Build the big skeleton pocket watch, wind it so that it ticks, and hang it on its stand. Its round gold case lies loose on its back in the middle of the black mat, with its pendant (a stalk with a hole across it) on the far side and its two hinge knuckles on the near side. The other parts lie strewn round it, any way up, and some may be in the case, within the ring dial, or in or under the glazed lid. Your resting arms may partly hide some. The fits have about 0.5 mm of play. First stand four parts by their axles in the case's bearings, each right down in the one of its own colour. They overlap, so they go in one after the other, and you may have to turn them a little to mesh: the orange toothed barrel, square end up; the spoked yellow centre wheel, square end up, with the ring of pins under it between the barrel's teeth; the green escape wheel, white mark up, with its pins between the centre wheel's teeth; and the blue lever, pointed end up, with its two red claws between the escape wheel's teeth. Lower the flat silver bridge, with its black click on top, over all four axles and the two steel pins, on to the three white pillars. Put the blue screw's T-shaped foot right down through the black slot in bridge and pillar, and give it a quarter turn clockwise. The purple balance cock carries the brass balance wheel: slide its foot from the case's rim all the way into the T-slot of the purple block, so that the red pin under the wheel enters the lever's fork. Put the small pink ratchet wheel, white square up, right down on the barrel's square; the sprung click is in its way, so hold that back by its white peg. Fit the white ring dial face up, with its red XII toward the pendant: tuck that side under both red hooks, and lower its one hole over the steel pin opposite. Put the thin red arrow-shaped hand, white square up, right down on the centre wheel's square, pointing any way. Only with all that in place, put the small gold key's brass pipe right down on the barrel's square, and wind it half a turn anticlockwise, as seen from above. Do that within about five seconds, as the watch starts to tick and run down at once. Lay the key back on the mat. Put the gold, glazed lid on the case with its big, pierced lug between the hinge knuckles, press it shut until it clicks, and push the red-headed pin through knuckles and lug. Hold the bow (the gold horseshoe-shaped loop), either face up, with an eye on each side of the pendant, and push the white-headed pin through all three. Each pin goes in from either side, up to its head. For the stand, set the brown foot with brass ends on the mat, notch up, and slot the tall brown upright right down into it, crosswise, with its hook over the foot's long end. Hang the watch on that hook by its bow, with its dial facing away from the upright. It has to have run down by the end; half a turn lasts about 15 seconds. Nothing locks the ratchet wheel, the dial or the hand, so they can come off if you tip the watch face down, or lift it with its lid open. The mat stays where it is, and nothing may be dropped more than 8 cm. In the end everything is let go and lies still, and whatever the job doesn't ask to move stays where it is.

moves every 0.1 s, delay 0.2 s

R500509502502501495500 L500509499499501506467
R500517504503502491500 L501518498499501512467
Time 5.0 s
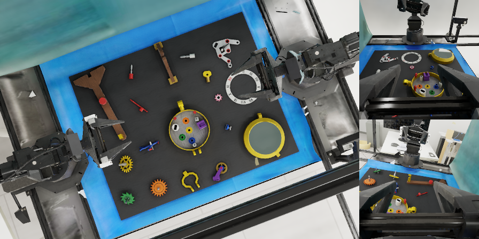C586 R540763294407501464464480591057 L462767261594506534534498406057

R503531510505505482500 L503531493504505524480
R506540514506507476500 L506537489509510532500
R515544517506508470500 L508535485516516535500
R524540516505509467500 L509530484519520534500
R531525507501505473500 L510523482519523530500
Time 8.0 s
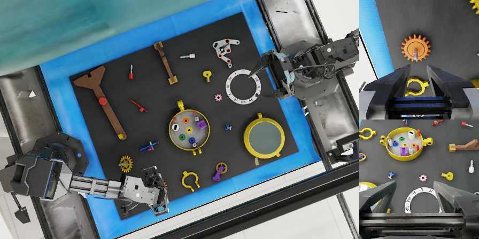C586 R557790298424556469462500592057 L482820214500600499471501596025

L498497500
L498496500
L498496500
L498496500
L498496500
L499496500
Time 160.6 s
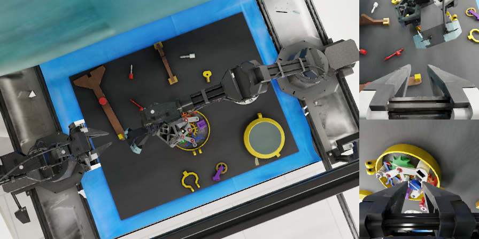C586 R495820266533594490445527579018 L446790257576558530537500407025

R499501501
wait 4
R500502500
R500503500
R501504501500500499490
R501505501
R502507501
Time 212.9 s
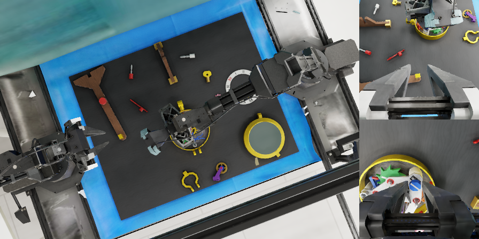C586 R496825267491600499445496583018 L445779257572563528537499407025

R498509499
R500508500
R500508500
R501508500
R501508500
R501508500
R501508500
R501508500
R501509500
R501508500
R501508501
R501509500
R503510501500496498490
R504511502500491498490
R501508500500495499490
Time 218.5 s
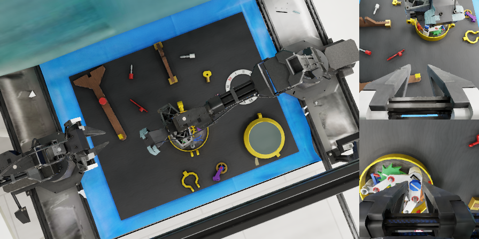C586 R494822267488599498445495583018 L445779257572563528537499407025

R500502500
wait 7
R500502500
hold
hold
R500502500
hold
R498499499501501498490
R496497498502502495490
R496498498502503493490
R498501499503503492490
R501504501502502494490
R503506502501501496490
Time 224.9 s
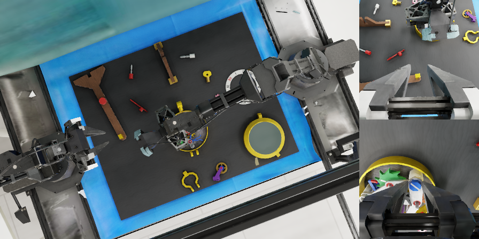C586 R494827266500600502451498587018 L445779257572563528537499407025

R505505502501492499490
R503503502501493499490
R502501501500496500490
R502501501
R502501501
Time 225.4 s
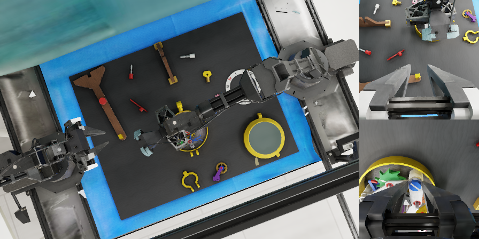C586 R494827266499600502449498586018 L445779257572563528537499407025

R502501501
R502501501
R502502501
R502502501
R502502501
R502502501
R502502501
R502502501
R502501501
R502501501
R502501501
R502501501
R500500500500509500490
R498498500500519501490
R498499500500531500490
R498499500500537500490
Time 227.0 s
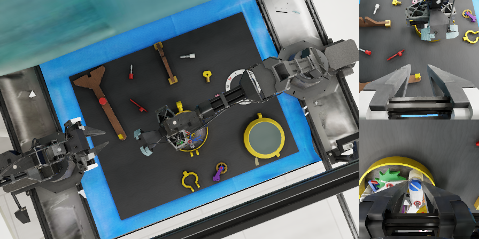C586 R494827266499600502457498590018 L445779257572563528537499407025

R498499501500540500490
R498499500500541500490
R499500501500541500490
R501501501500541500490
R503502502501541499490
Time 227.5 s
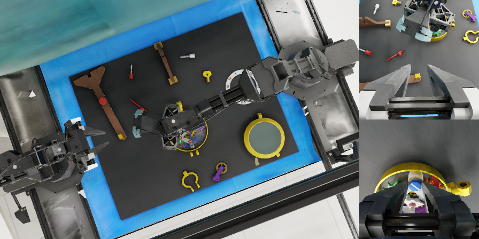C586 R494827267501600502519498598018 L445779257572563528537499407025

R505505502501541499490
R505505503501540499490
R504504502501538499490
R504504502501530499490
R504504501501522499490
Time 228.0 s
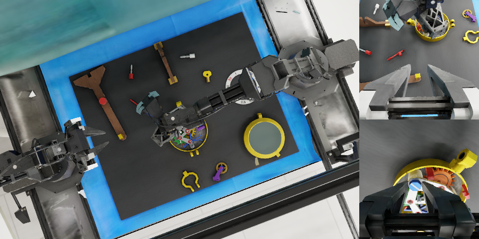C586 R494827267503600500575498566018 L445779257572563528537499407025

R502502500501512500490
R500501499500505500490
hold
hold
hold
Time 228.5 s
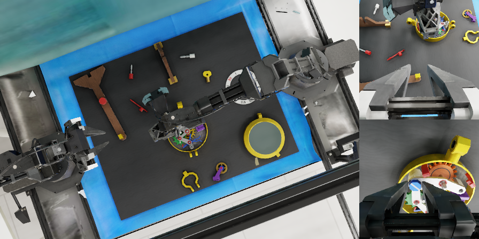C586 R494827267503600499586498551018 L445779257572563528537499407025

hold
hold
hold
hold
R501501500500500500514
R501501499500500500514
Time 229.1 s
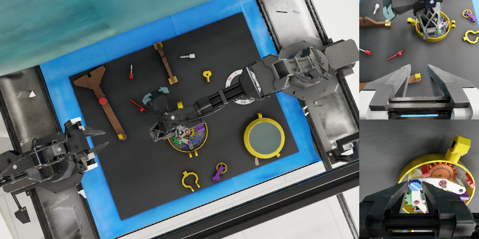C586 R494827267503600499587498550018 L445779257572563528537499407025

R501501500500500500511
R502501501
R502500501
hold
hold
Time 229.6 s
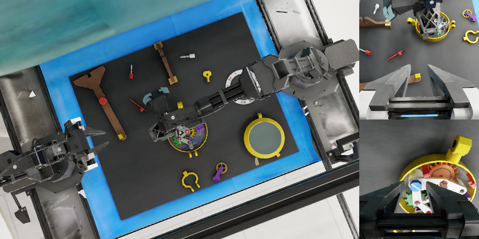C586 R494827267502600499587498549030 L445779257572563528537499407025

R501491501500499501500
R500481500500499502500
R502471493498491503496
R501461486496484504500
R510466477494472502500
R518475469493463500500
R523482464492458499500
R525485465492458499500
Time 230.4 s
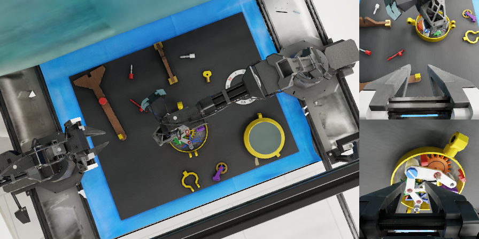C586 R499822263506600497568498573027 L445779257572563528537499407025

R525485466491458500500
R524486468490458500500
R525486468489458501500
R525488468489459501500
R527488468488459501500
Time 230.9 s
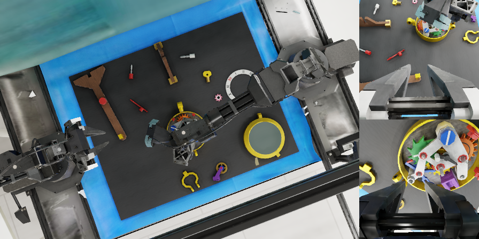C586 R510821250515599493507506600027 L445779257572563528537499407025

R528489468488458501500
R529490469487459501500
R530491470486459501500
R530493471485460501500
R530494472485461501500
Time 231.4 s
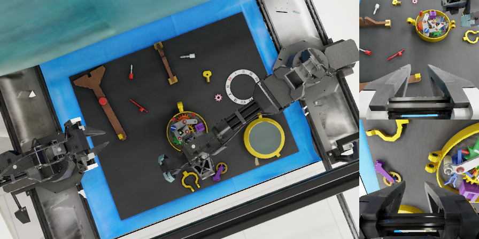C586 R522823240522597490450520584027 L445779257572563528537499407025

R524497477488472501500
R518499481491481502500
R508495487493491502500
R500490490495496503500
R497489492496499502500
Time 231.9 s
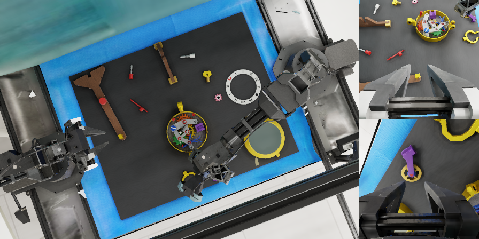C586 R533825232528595488419530550027 L445779257572563528537499407025

R497489493496499502500
R498489494497499502500
R497489494497499502500
R497488494497499502500
R497488493496500503500
R497490495497500502500
R497491496497500502500
R498494497
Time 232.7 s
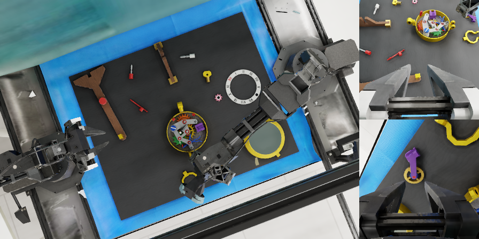C586 R533824231527595486417531547027 L445779257572563528537499407025

R499496499
R500498499
hold
hold
hold
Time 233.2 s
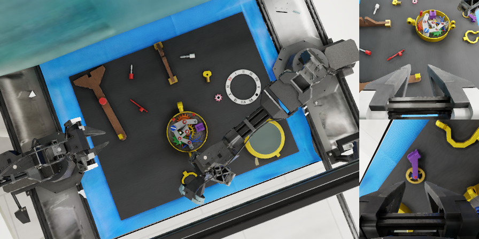C586 R532823230526595484417531547027 L445779257572563528537499407025

hold
R505512501501499498500
R509523501501499496500
R512531500501499496500
R514537499502499496500
R513535499502499497500
R512530499502499497500
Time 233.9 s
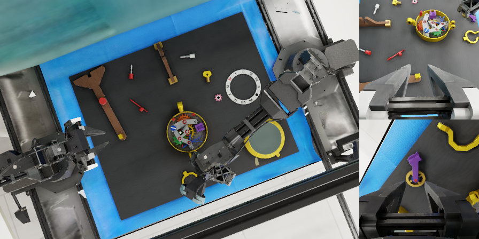C586 R533827229526595482417532545027 L445779257572563528537499407025

R508522500502500497500
R504516500502500497500
R504514501502500497500
R504513502502500498500
R504512501502500498500
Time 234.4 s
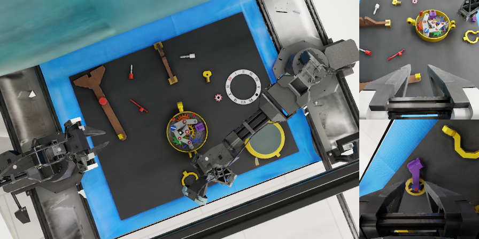C586 R535831228527595482417532545027 L445779257572563528537499407025

R504512502502500498500
R505512502503500497500
R504512502502500498500
R504510501
R502506501
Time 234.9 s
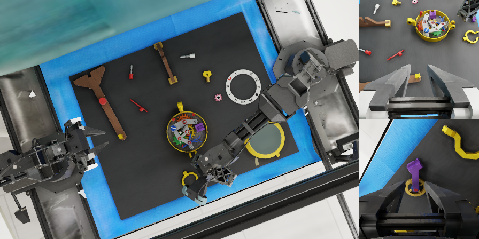C586 R535832228527595482417533545027 L445779257572563528537499407025

R502504501
R501503501
R500501501
R501501501
hold
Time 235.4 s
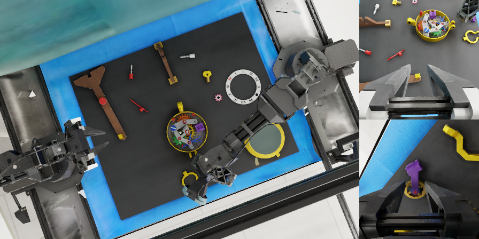C586 R535834228528594483417533545027 L445779257572563528537499407025

hold
hold
hold
R500500500500500500473
R500499499500500500473
R499499500500500500487
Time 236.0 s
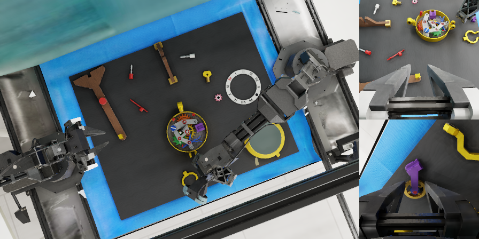C586 R536834228528594483417533545020 L445779257572563528537499407025

R499499500500500500491
R499499500500500500491
R500500500500500500491
R499494500
R499488499
R499485499
R497481498498501502491
R497483496497500503491
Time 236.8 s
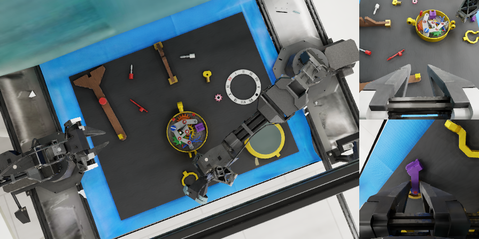C586 R537834229530594485418533546010 L445779257572563528537499407025

R495483496497500503491
R496485497498500503491
R497486497498500503491
R496487497498500502491
R496486496497501502491
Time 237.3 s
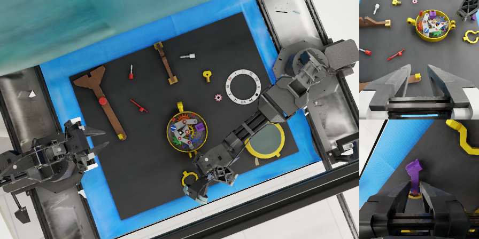C586 R537832229530594485418533546010 L445779257572563528537499407025

R497489496498500502491
R498493497
R499497498
hold
hold
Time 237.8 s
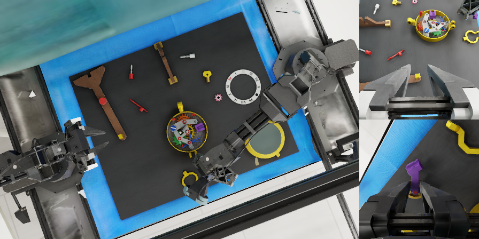C586 R536829228528595483417533545010 L445779257572563528537499407025

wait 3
R500495506503509499491 L507492500492495499475
R499490511507518498491 L514483501485490497475
R496490519511530497491 L523487502475483497488
R495493524514537497491 L529494502468479498500
R492496528515541497491 L533501502466476498500
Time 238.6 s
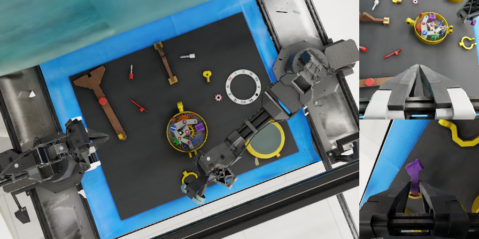C586 R535825229526595483429530563010 L449776257571566526548483414000

R491497529514541498491 L534505503465475499500
R491499529513542498491 L534509504467474499500
R492500528513542498491 L534511505467473500500
R493502528513542499491 L533513507468472500500
R493502528512542499491 L533515508469471501500
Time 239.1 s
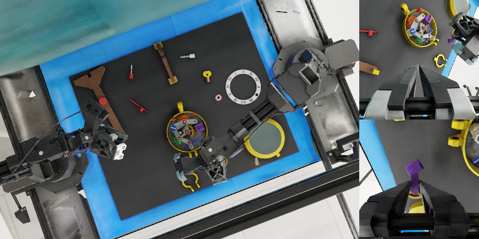C586 R532822238520597487480517596010 L462779258564575515572447455000

R494503528512542500491 L532518508469470502500
R493503529511542500491 L532520508470470502500
R494504530511542500491 L530523509471469503500
R495506530510542500491 L530524510472468503500
R495507530510542500491 L529527510473468504500
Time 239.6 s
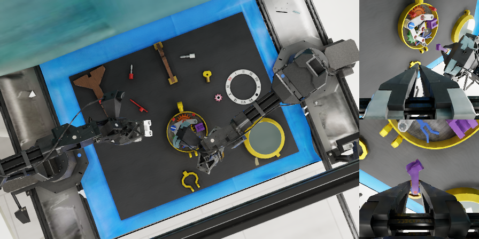C586 R529820246512599491546502589010 L476790261556583503580444521000

R496507530510542501491 L527530510473468505500
R497508530509543501491 L525534510474467505500
R497509530508543501491 L524536510474466506500
R498512530508542501491 L520537509477468506500
R499514530508541501491 L518537508480470506500
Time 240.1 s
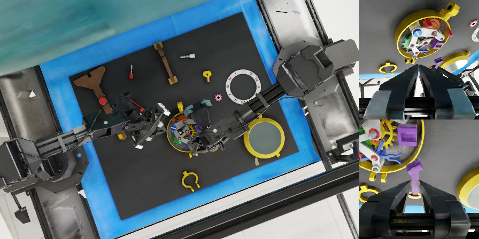C586 R526819256505600495595497531010 L489809265548587492553478582000

R500517525506531501491 L508532504486479505500
R501519521505522500491 L498526501491488504500
R500515513503511500491 L496516500496494502500
R499510509502505500491 L495513500498497501500
R499508507 L496509499
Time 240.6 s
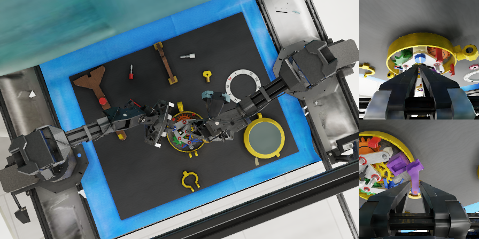C586 R525821262500600498599500487010 L493823266544589488529499596000

R501508508503501498491 L495510499
R502509509503500498491 L494511499
R502509508503500498491 L493514499
R501509508503500498491 L493512499499500502500
R502509508503500498491 L493511500499500502500
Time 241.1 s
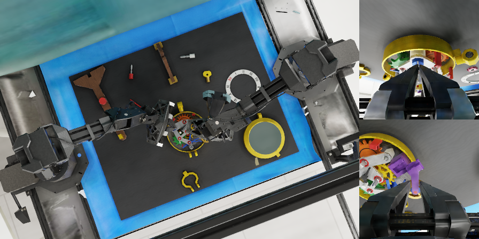C586 R524822263499600498599501485010 L495825267547587488527498596000

R501508507 L492512499
R502508505 L492511499499499503500
R503508504 L492511499499500503500
R503507502 L491511499499500503500
R502504501 L491511499499500503500
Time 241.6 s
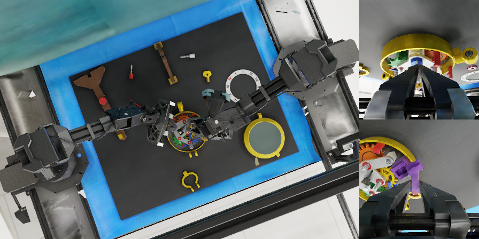C586 R524822264499600499599501485010 L495825267548587488527498596000

L491511499499500503500
L491511499499500503500
L492511499499499503500
L491511498499499503500
L491511499499500503500
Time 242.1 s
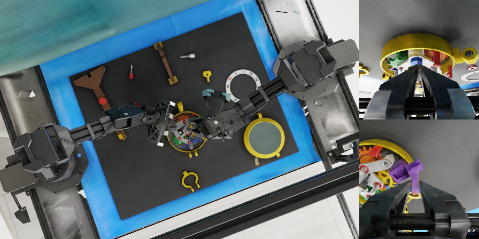C586 R524823264500600500599500485010 L496825267548587488527498596000

L491511499499500503500
L491511499499500504500
L491511498499500504500
L491511499500500504500
L490511498499500504500
L490511499499500503500
L490511498499500503500
